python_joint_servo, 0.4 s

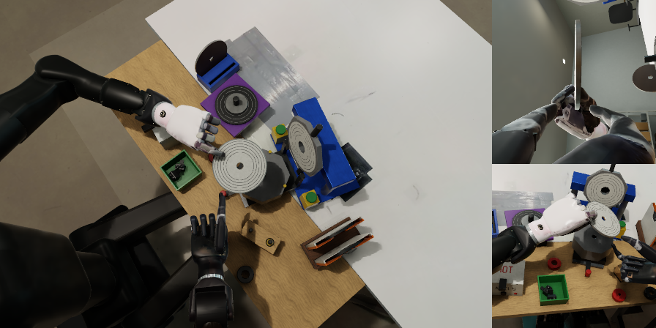R joints -32 -37 31 -27 152 4 -52, 414 -45 202, 69 67 29, 4 36 -93, 31, tips -19 82 182, -20 131 191, -27 87 128, -44 92 126, -64 97 121. L joints -51 43 -58 -1 42 -6 32, 461 27 228, 46 -75 -47, 4 -51 86, 5, tips -2 110 161, -4 144 167, 13 111 115, 30 104 112, 46 110 111. Camera 399 -187 917, 13 24 -96, 85 -52 -1
right.servo_j([-0.560, -0.653, 0.539, -0.472, 2.658, 0.072, -0.915])
right.gripper.move(0.031)
right.move_thumb(-0.019, 0.082, 0.182)
right.move_index(-0.020, 0.131, 0.191)
right.move_middle(-0.027, 0.087, 0.128)
right.move_ring(-0.044, 0.092, 0.126)
right.move_little(-0.064, 0.097, 0.121)
left.servo_j([-0.891, 0.751, -1.007, -0.026, 0.738, -0.104, 0.558])
left.gripper.move(0.005)
left.move_thumb(-0.002, 0.110, 0.161)
left.move_index(-0.004, 0.144, 0.167)
left.move_middle(0.013, 0.111, 0.115)
left.move_ring(0.030, 0.104, 0.112)
left.move_little(0.046, 0.110, 0.111)

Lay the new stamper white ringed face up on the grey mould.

right.servo_j([-0.574, -0.663, 0.558, -0.471, 2.663, 0.059, -0.900])
right.gripper.move(0.028)
left.gripper.move(0.000)
left.move_index(-0.004, 0.145, 0.167)
